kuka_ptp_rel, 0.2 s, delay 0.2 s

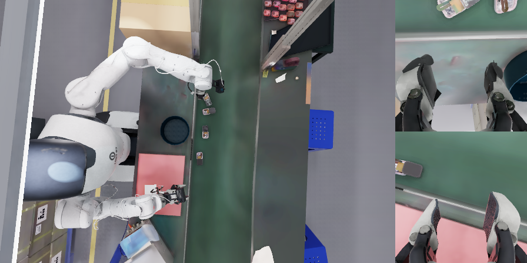R joints -93 -74 86 -130 -74 -1 63, 431 -196 129, 77 22 -59, 28 -96 0, 57. L joints 10 -39 -16 -71 5 19 -88, 475 362 131, -4 -6 -100, 3 -100 5, 58. Camera 480 83 1281, 0 5 -100, 100 7 0

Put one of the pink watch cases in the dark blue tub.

R: PTP_REL {A1 -0.38, A2 0.07, A3 -1.00, A4 -0.52, A5 -0.01, A6 -0.49, A7 -0.08}
R: GRIP(56.4)
L: PTP_REL {A1 0.01, A2 -1.06, A3 1.71, A4 2.39, A5 -2.72, A6 4.96, A7 1.63}
L: GRIP(58.1)
